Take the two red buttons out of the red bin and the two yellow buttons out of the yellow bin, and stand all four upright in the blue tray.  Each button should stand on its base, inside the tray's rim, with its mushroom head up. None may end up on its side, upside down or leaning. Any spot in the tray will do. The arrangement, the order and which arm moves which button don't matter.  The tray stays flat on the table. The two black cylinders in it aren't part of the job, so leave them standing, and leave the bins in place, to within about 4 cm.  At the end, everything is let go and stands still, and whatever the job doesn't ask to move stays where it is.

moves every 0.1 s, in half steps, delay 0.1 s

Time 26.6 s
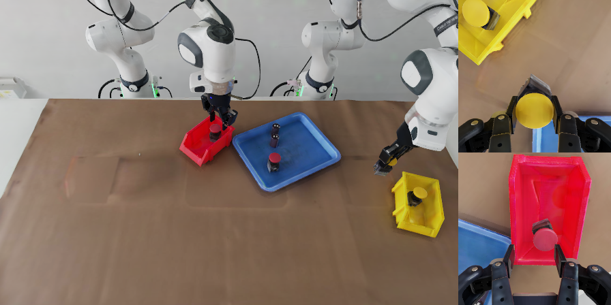C554 R499694419498600499424499565055e418583495 L626681374497600501412498453040e614586489

R477508520501506496500 L444498571497500492490
R477504520503506497500 L444498571497502492490
R477504520503506497500 L445498569497502492490
R477504520503506497500 L445498569497502492490
R477504520503506497500 L445498566497500492490
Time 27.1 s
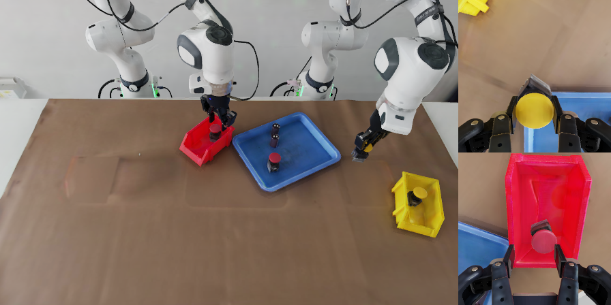C554 R499695419498600499424499565055e418583495 L613682387497600502412499453040e612583502

R477504520503506497500 L445498566495500493490
R477504520503506497500 L445500563495500493490
R478504518 L445500563495502493490
R482502514 L442502564494500495490
R488500510 L441502562494500495490
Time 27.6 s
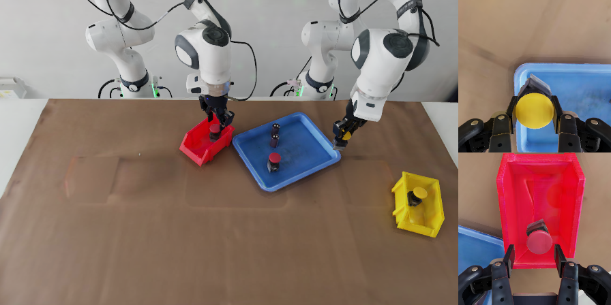C554 R497696421499600501426499568055e417583496 L599685402499600503412500453040e611582514

R496500507 L439504561494500497490
L436506561494500497490
R504502501 L435510560
R506502500 L432514560
R506502500 L437518554
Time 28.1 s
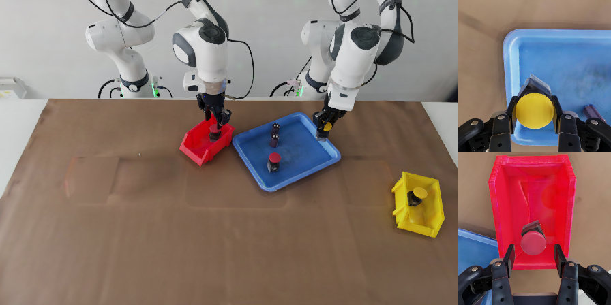C554 R496696422499600500427499568055e416583498 L587690414502600502412503453040e611583523

R506502500 L444520547
R506502500 L454516536
R506502500 L464516522
R506502500 L474514511
R504502498 L478510504
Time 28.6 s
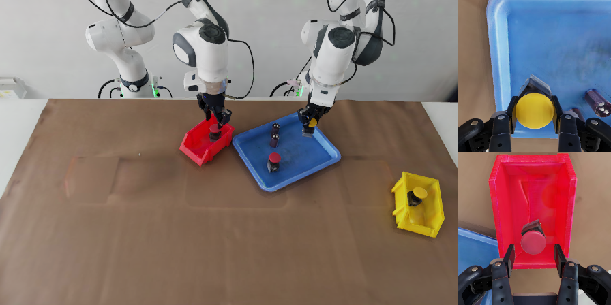C554 R496696422499600500426500568055e416583499 L580696422502600502412503453040e611584527

R504502498 L480508501
L480504498
L480500495
L481500494
L481502491
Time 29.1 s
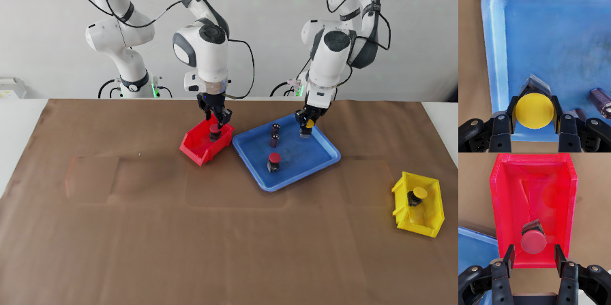C554 R496696422499600500426500567055e416583499 L580700424502600501412502453040e610584527

L483504490
L483502490
L482498487
L482494487
L481492485
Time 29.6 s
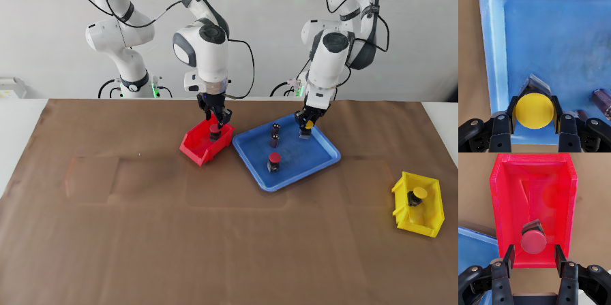C554 R496696422499600500426500567055e417583498 L580702425502600501412502453040e610584527

L481492485
L481492485
L481492485
L481492485
L482492487
L487492488
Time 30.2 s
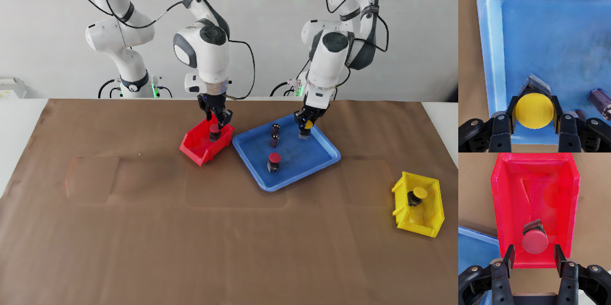C554 R497696422500600500426499567055e417583498 L578701424501600500412501453040e610584527

L491494489
L495498493
hold
hold
hold
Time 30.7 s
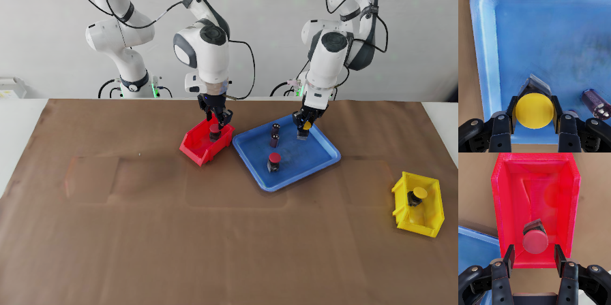C554 R497696422500600500426499567055e417583498 L577701422501600500412500453040e610583526

L503500503
L503498503
L503498503
L503498503
L503498503
L503498503
L503498503
L503498503
L503498503
L503498503
L503498503
R497506500 L503506503
R497514500 L503514500
R499526499 L503524500
R499538499 L503534497
R499546499 L503538497
R500550497 L503540494
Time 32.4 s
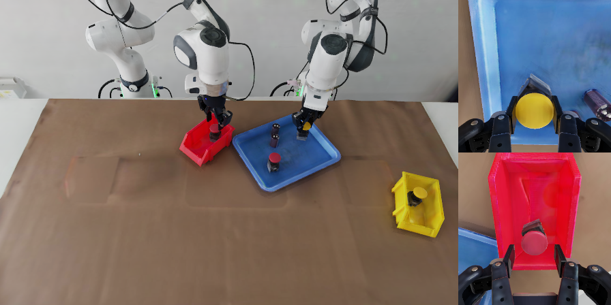C554 R496699422500600501426499567055e417583496 L577703423501600501412501453041e610583524

R501550496 L503536494
R500546494 L503532494
R500540494 L503524494497500500526
R498534493 L503518497494500500526
R497526492493500502460 L503510497494500500526
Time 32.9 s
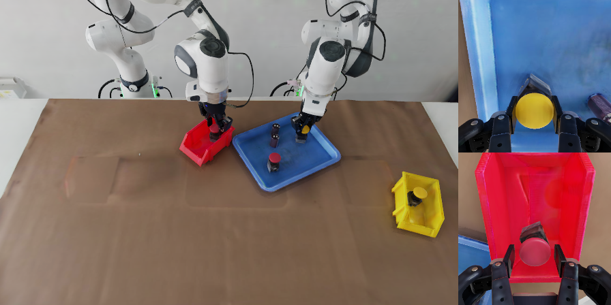C554 R497705422501600503426498567055e419584493 L577706423501600502412502453046e609583521

R497518492493500502460 L503506497494500500521
R494512495493500502460 L503492497496500499508
R490506496494500503460 L503476497
R489504498494500503460 L503448497
R486502501494500503460 L506422500
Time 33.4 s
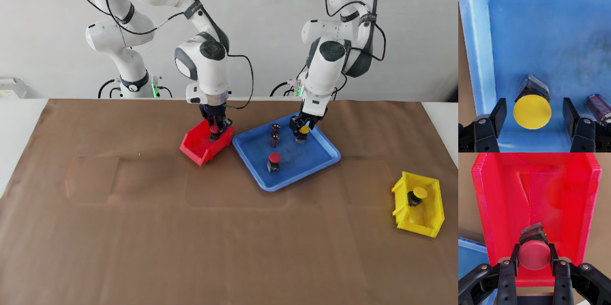C554 R497706422501600503426499567040e419584492 L576705422500600502412501453066e609583522

R486488501494500503490 L522412490
R486474501494500503490 L540412480
R486446501494500503490 L565434464
R486418501494500503490 L581456452
R487396502494500503490 L594480445497506497500
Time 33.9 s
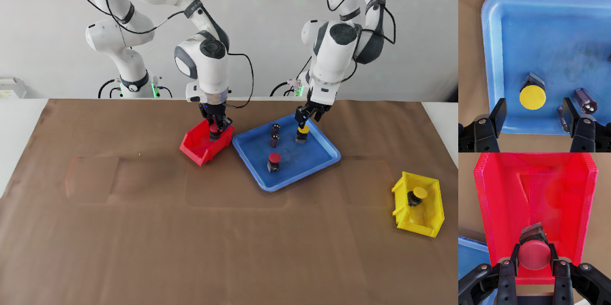C554 R497703422500600503426498567040e418583494 L580690418499600501413499450066e611583526

R489384503 L598492440498510496500
R494384503 L598502437501510493500
R500388503 L596508433501512493500
R527412494 L594512429502512491500
R550436489 L596512427502512491500
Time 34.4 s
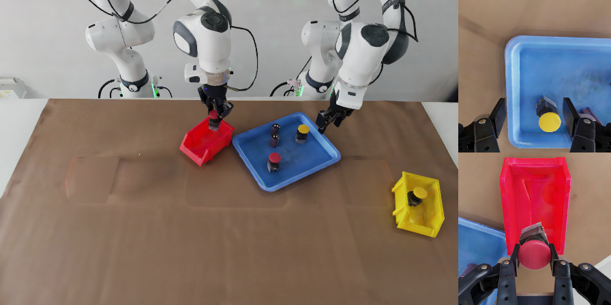C554 R498683422499600500426499567040e416582500 L595688408497600499412497452066e611583522

R576466485 L594512426502512491488
R591490480 L596512427501514493488
R601512473 L596512427501514493488
R602524465 L597512429501514493500
R602532463 L598512427501514493500
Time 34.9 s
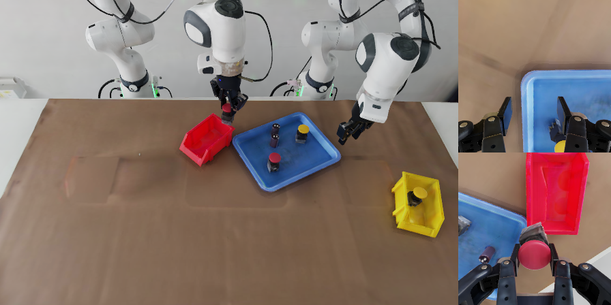C554 R512679420502600501425501566040e420584494 L609688397497600500411497455054e612582510

R602534463 L598512427502514491500
R600540464 L599512430502514491500
R596544466 L599512430502514491500
R586558468 L599512433502514491500
R576568469 L599512433502514491500
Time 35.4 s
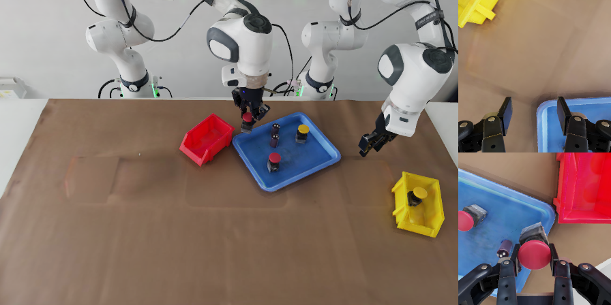C554 R527685416501600502425500566040e428590480 L622688386497600499409497458054e613583500

R557574473496502504490 L599512433502514491500
R543576477494502503490 L597512434504514493500
R529564477493502502490 L597512434504514493500
R516550479492502500490 L596514433505514494500
R512528481490502502490 L594514432504512496500
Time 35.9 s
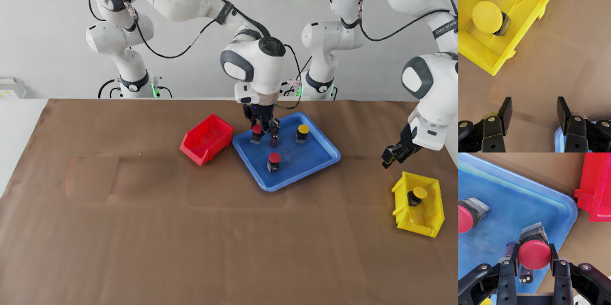C554 R535699415501600505425498566040e435597471 L639688374499600499407498463054e616586487

R508512483490502502490 L593516430504512496500
R505504486490502502490 L587520434503510497500
R505502486490504502490 L578522441503510497500
R505502486490504502490 L566524449503508500500
R505502486490502502490 L545520462503506500500
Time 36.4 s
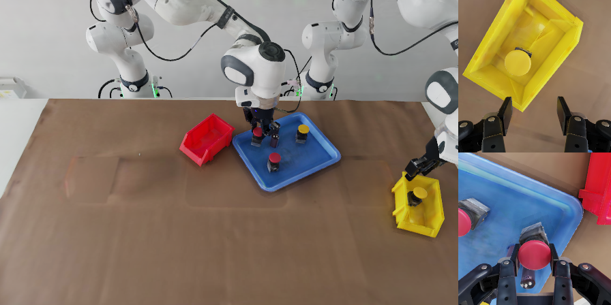C554 R535700414501600505425498566040e436598470 L653689364501600500406501466054e619591476

R505502486490502502490 L537524471501506501500
R505502486490502502490 L533526476501506501500
R504502487492502503490 L532528480501506501500
R504502487492502503490 L530528482501506501500
R504502487492502503490 L529526483
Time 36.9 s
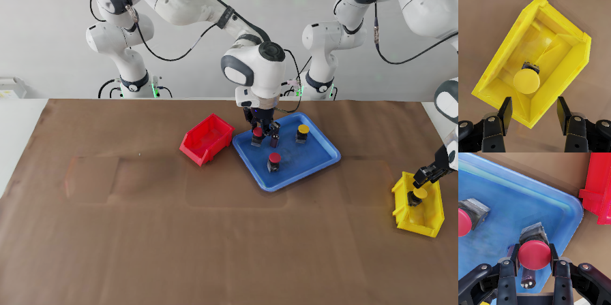C554 R535700414501600504425498566040e436598470 L657691360501600500406501466054e620594471

R504502487492502503490 L523522486
R504502487492502503490 L519524491
R505502488492502503490 L517528494
R505504491493502502490 L514532497
R504504496 L514528497
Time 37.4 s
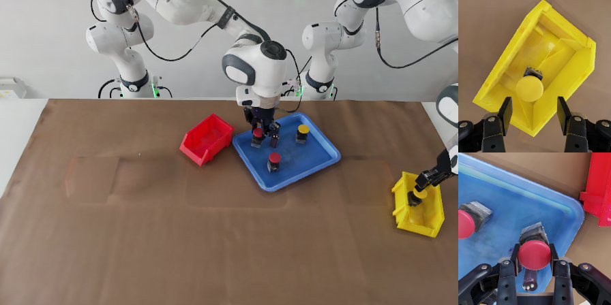C554 R536700413500600501426499567040e436598470 L658693358501600500406501467054e621595469

R503504494 L515522495
R501504496 L515518495
R501504496 L515516495
R501504496 L515516495
R501504496 L515516495
R501504496 L515516495
R501504496 L515516495
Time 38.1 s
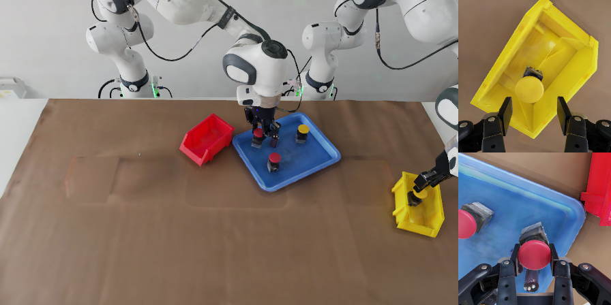C554 R536700413499600500426499567040e437598470 L658694359500600501406501467054e621596468

L514514494
L510510492
L504506493
L501500493
L500498494
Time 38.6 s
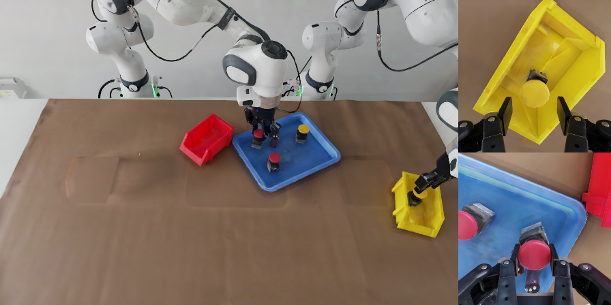C554 R536700413500600500426500567040e437598470 L660696359500600501405500469054e622597467

L500498494
L500500497
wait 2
R501508501 L501508493
R503516500 L501516490
R503526500 L502526489
R504532498 L501534490
R501534499 L501538493
